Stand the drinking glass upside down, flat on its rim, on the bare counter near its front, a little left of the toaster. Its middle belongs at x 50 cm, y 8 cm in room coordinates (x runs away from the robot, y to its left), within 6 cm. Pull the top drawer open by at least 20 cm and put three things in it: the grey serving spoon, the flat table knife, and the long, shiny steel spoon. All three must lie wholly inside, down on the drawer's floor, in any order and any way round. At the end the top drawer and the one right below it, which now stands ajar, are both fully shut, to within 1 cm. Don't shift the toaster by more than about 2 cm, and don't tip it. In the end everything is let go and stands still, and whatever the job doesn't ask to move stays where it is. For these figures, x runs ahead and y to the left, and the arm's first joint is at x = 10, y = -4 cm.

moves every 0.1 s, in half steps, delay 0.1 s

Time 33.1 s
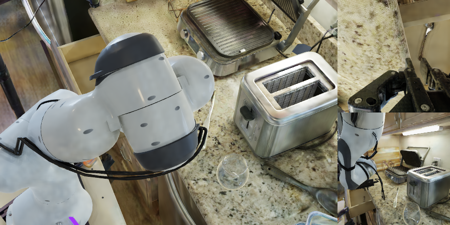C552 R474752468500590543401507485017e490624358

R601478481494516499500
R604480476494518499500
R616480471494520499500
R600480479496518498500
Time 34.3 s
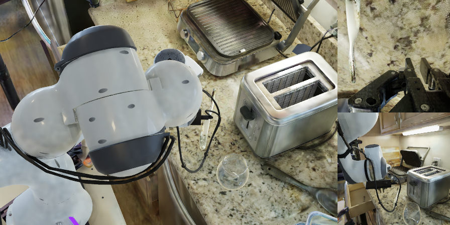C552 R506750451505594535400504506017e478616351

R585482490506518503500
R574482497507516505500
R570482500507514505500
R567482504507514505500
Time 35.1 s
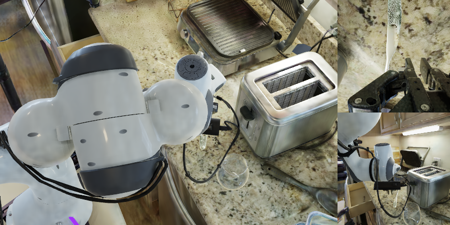C552 R519749444508594533401503516017e477618344

R547484510507510505500
R549484510506510503500
R545484512506508503500
R539484514508508503500e512524477
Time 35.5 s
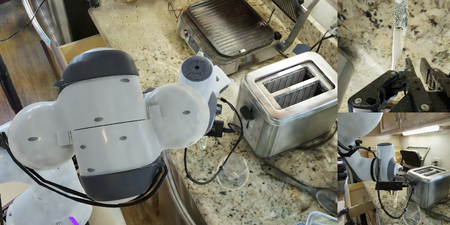C552 R522749442508594532402502518017e477619343

R533484515508506503500
R530486517508506503500
R530486517508506503500
R530486517506506503500
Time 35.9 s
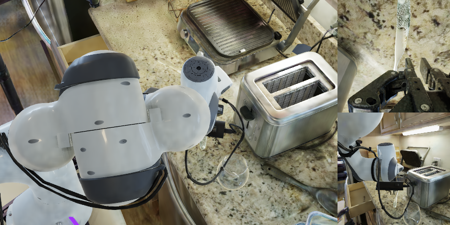C552 R523749442508594533402502519017e477620342

R528488516506504503500
R519490512
R509496507
hold
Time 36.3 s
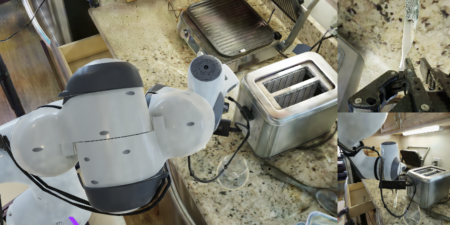C552 R527747444508593535402500521017e478622340

R496502500
R496502496
R497502494
R497502494
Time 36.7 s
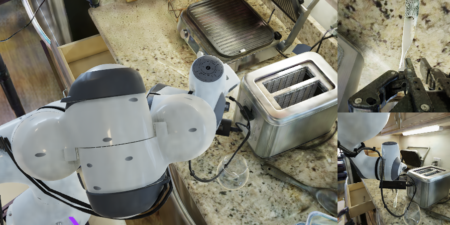C552 R527747445507593536402499521017e479623339

R498502496
R498502496
R498502496
R498502496
R498502496
R498502496
R500500496
R500500496
R502500496
R502500496
R502500496
R502500496
hold
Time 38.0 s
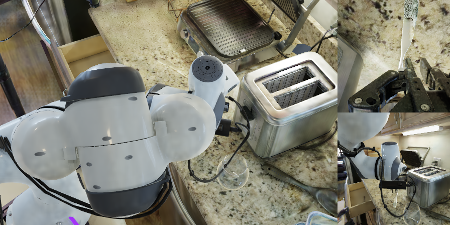C552 R526747445507593536402499520017e479623339

hold
hold
hold
R500498504
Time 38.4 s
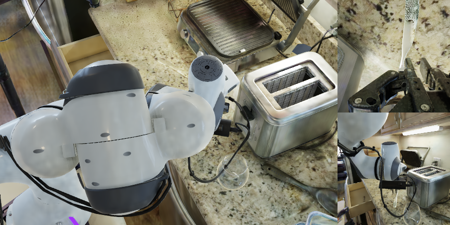C552 R526747444507594535402500520017e478622340

R500498504
R500504502502500500540
R500510502502500500540
R502516500500502500538
R502520498500500500525
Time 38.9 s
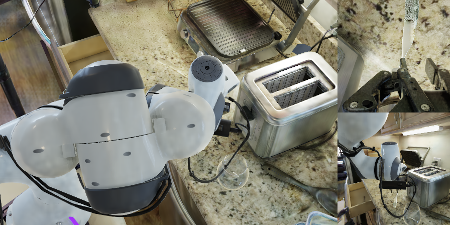C552 R526747444507593535402500521040e479622340

R504522500500500498512
R506522499
R510522499
R512520501
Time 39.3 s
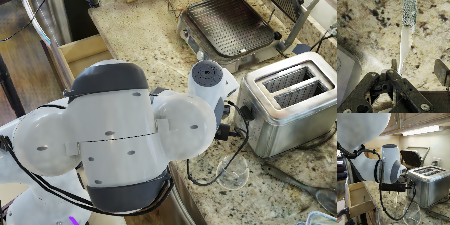C552 R525750443506593536402498521058e480623340

R516520501
R518520502
R518520502
R518522504
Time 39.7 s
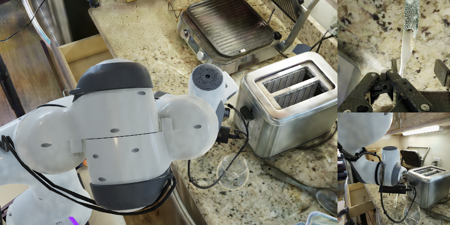C552 R526752443506593536402498520058e481624342

R516524505
R515522507
R515522507
R515524509
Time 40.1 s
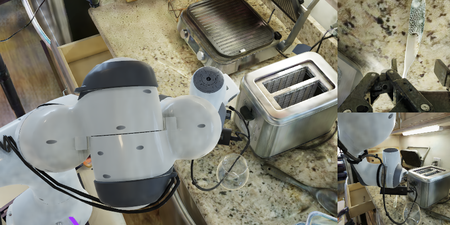C552 R527754442506593535402499520058e483624343

R513524509
R511522509
R507520511
R505518512
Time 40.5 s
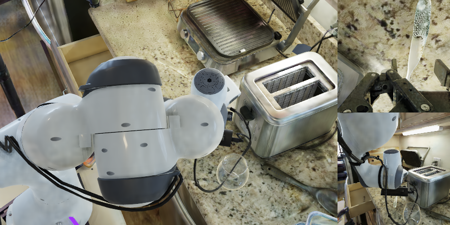C552 R528756442507594534402500520058e484625344

R505520512
R503520512
R503520512
R503520512
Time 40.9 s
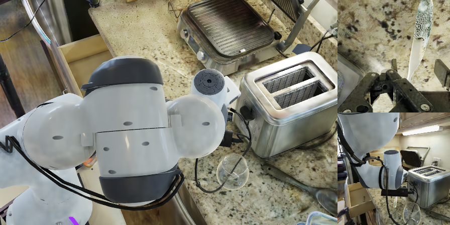C552 R529757442508594534402500520058e484625344

R503520512
R503522512
R503522512
R501522514
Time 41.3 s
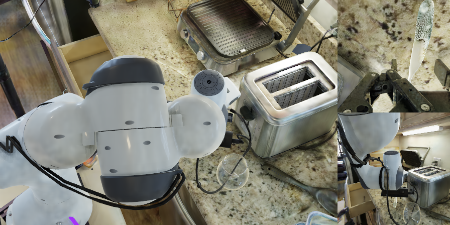C552 R529758441508594534402501520058e485625345

R501522514
R501524514
R501524514
R501524514
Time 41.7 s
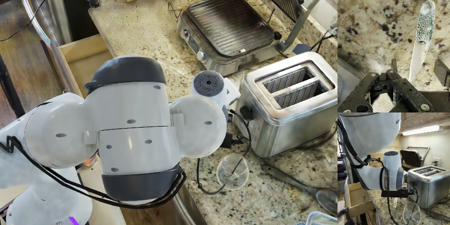C552 R529758441508594534402501520058e485625345

R499524516
R499524516
R499526516
R499524516
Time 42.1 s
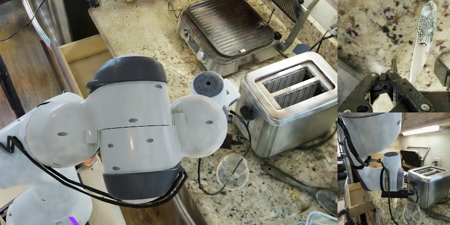C552 R529759441508594533402501520058e486625346

R499522516
R499522516
R497522516
R500500500500500500500
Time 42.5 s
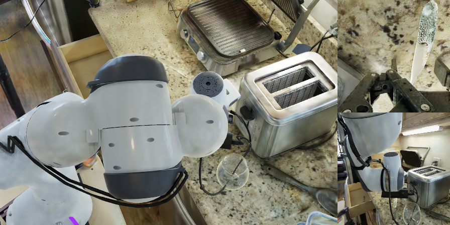C552 R529759441509594534402502521058e486626346

R500500500
hold
hold
R496502500
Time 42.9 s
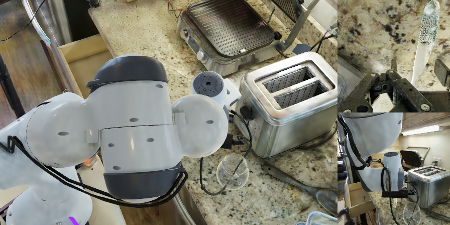C552 R530759441509594534402502522058e486625346

R496504500e502500502
R496504500e502500502
R494504501
R494504501
R488502503500500502460
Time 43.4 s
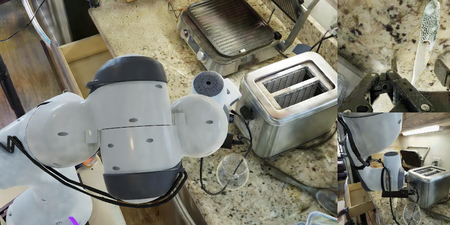C552 R530759441510594534402502522058e486625346

R480502504500500500460
R482500504500500500460
R486500501498500500462
R491496493498502500478
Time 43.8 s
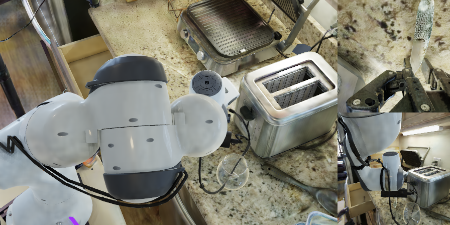C552 R528758442509593535402502521021e486625346

R493496493498502500480
R487464491498500500480
R479430492498500500480
R452432502498492504490
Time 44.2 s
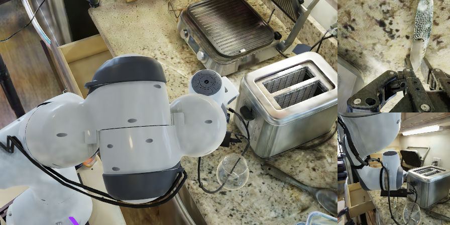C552 R528756443508593535402501521020e485625345

R426450507495484507490
R407478513495478511490
R421492513495482509490
R424498521497482510490
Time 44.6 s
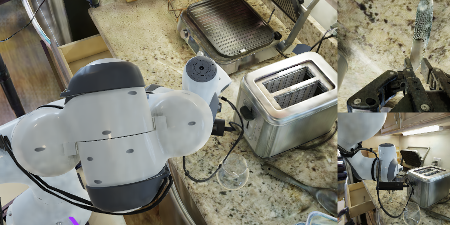C552 R519749445503594534401498513020e479622340

R424500527499480510490
R415502534501478512490
R429500533503482512490
R425500541503482512490
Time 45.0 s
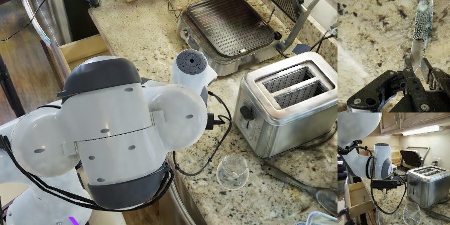C552 R508750448496595532400494504020e479622341

R422500549505482514490
R413500556505480514490e537532505
R426500549505484512490
R424498553505486512490
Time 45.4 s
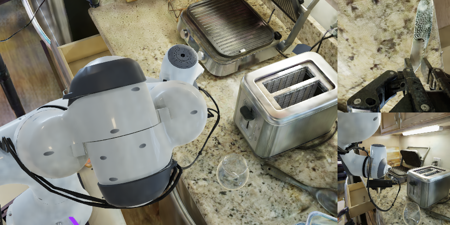C552 R497750453489595531401490494020e481623343

R425498557505488510490
R417500562505488510490
R430500553503492508490
R429502557505496506490
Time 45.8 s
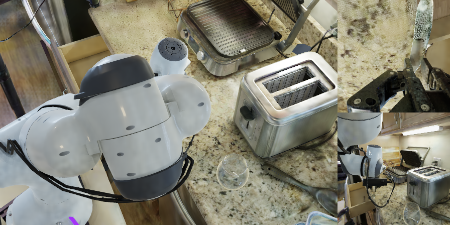C552 R485751460483594530402487484020e486625347

R429502561504498504490
R426504567506498501490e530504570
R441504556e526502562
R445504557
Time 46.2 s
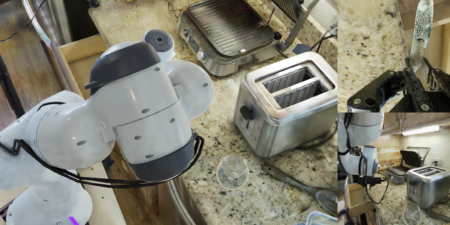C552 R475751467480593530403485481020e489625354

R449504563506502497490
R446504571508502495490
R457504562505502493490
R455504562505500491490
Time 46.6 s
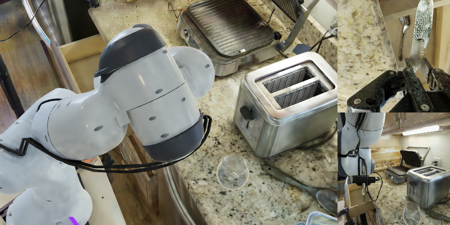C552 R464751474478593531403484480020e492626363

R458502564503500490490
R452502569505500489490
R465502557503502490490
R461502562505502489490
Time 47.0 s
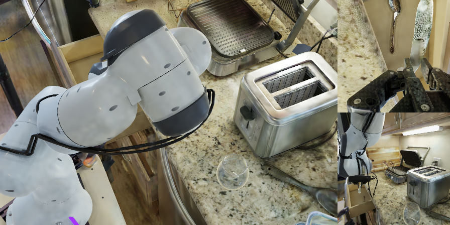C552 R453752483478592532404485478020e494626377

R460502564505502489490
R452502569507502489490
R463502560505502489490
R463514562505504491490e483504582
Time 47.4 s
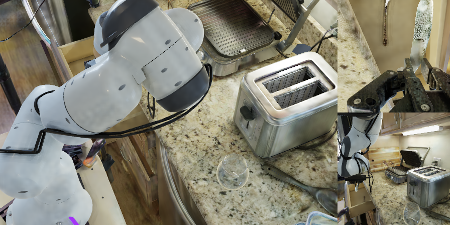C552 R446753490480593532403487477020e493627387

R464526564505506491490e490518583
R460540566505508493490
R469534555504506496490
R467548555504508500490
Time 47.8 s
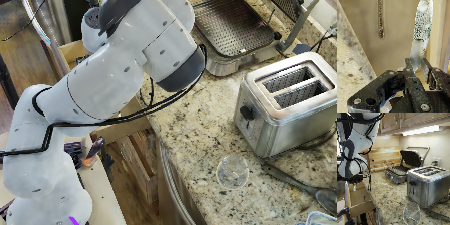C552 R440756497485593534403492478020e492628398

R469562555504512504490
R467576557505514506490
R461590558503516508490
R457596560503516508490
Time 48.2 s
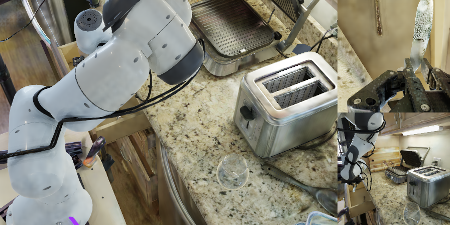C552 R436763503488593535402494483020e492634407

R457594560503514508490
R463596560501514510490
R471598557501514510490
R480582546501512508490
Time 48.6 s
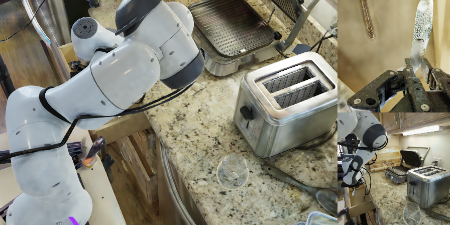C552 R432775510488593535401492489020e495648416

R486578541501512508490
R489570535501510508490
R493564533501510506490
R492550525502508504490
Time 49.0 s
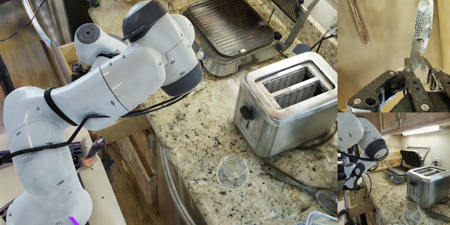C552 R431785514487593535401488494020e496659421

R490544521502506504490
R490540519502506504490
R489538517502506504490
R491536515
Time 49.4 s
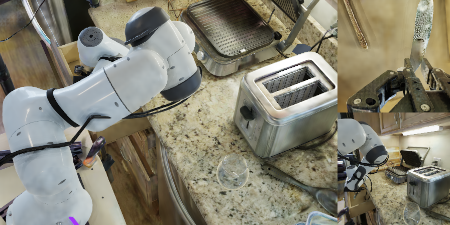C552 R431790517486593535401487496020e496665423

R489534513
R489534513500504502490
R487532513
R487532511
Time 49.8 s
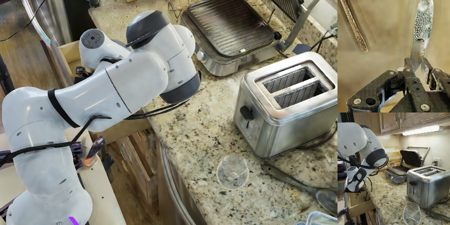C552 R432793519486593535401486498020e496668424

R487526507
R488522505
R490516503
R490514501
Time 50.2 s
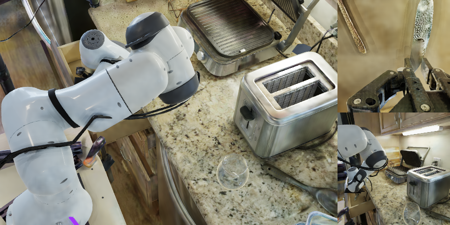C552 R431795520486593535401486498020e496670425

R490514499
R490514499
R490512501
R492508503
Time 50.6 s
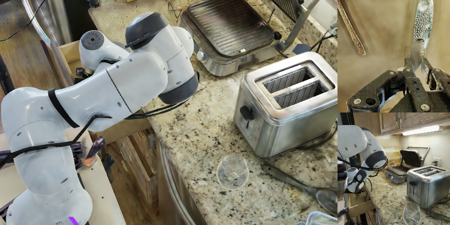C552 R431796519486593535401486499020e495670425

R494504503
hold
hold
hold
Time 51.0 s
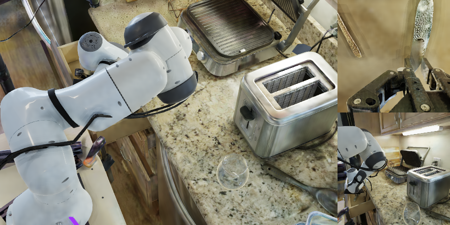C552 R430797520486593535401486499020e495671426

hold
hold
hold
hold
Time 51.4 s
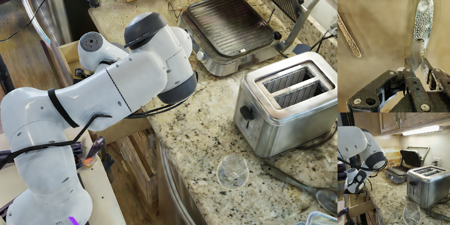C552 R430797520486592536401485499020e495671426

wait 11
R498498498500500500514
R496498496500500500511
R500460482500510502511
R505424465500522504500
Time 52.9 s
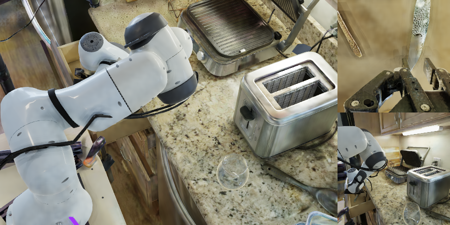C552 R430797520486592536401485499030e495670425

R515390442500520500500
R531372421499512492500
R545368398498490480500
R553370379497474472500
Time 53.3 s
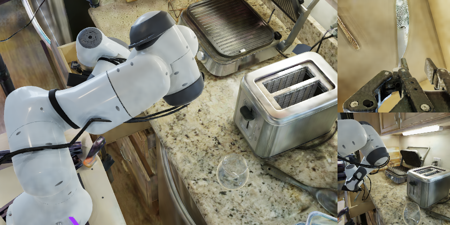C552 R429784516483590539402480505031e498662418

R545408401495476472500
R553414397490478475500
R561412396486480475500
R572420405482490480500
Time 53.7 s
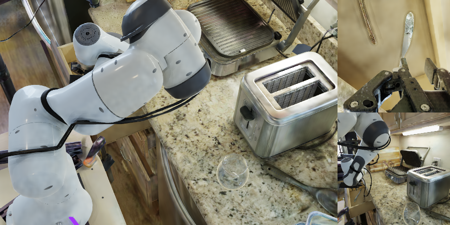C552 R434769502487592538401488495031e497643407

R584430410480504482500
R591444415479514486500e433382426
R569460440483512489500e445414447
R567466446483516491500
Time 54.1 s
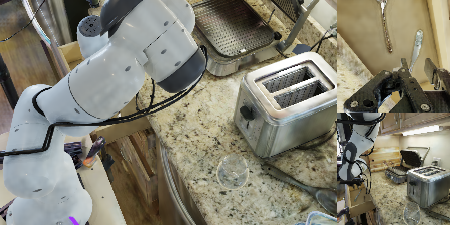C552 R444761490493595530400493497031e492627397

R570470449482522496500
R572470453480526496500
R582468448477528494500
R587468444477530494500
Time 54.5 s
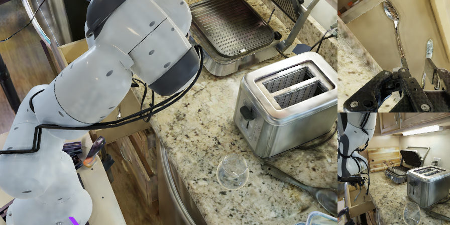C552 R453758483495597523401493509031e488621389

R583468446477528494500
R585468444477530494500
R585470444478530496500
R580470449478528496500
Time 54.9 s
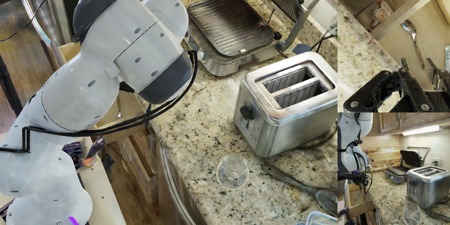C552 R465754474499599514404495526031e484616380

R580470449478528496500
R580468449478530498500
R576468453478528498500e471478470
R580466455478530498500
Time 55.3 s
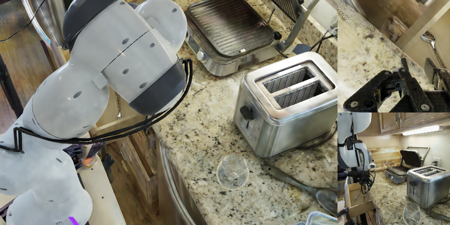C552 R475752465501600503409499542031e481614373

R584464456478530500500
R581462465480528500500
R583460464482528500500
R583458462480530500500
